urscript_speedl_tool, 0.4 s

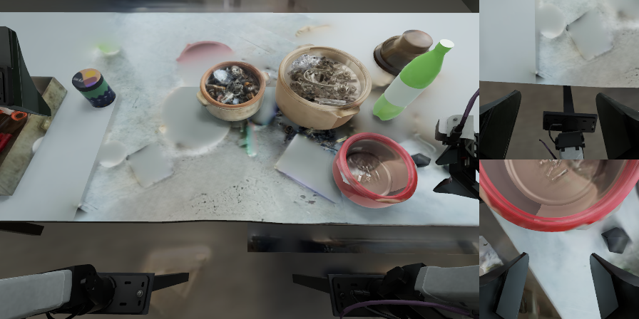R 460 449 189, -41 89 21, 42 -1 91, 71. L -360 259 226, -2 88 47, 100 1 2, 85. Camera 564, 0 89 45, 100 0 0

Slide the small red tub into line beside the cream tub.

speedl(in_tool([-0.051, -0.005, 0.134, 0.02, 0.02, 0.08]), a=5) # right
rq_move(49) # right
speedl(in_tool([0.000, 0.000, 0.000, 0.00, 0.00, 0.00]), a=5) # left
rq_move(3) # left
